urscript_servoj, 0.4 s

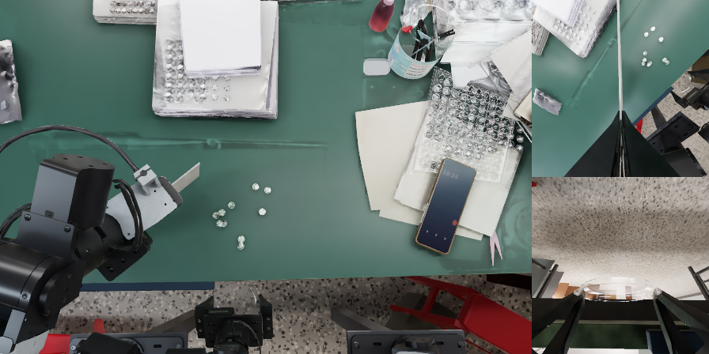R joints 90 117 56 -28 32 -92, 90 59 -51, 53 0 -85, -2 100 -2, 92. L joints -17 65 71 -76 -2 36, 220 193 215, 34 -6 -94, -75 -62 -23, 1. Camera 144 2 797, 23 0 -97, -1 -100 0
servoj([1.5679, 2.0458, 0.9695, -0.4969, 0.5554, -1.5973]) # right
rq_move(16) # right
servoj([-0.2908, 1.1303, 1.2389, -1.3317, -0.0435, 0.6306]) # left
rq_move(252) # left

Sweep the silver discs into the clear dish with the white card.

servoj([1.5644, 2.0348, 0.9731, -0.4900, 0.5590, -1.6001]) # right
rq_move(29) # right
rq_move(255) # left
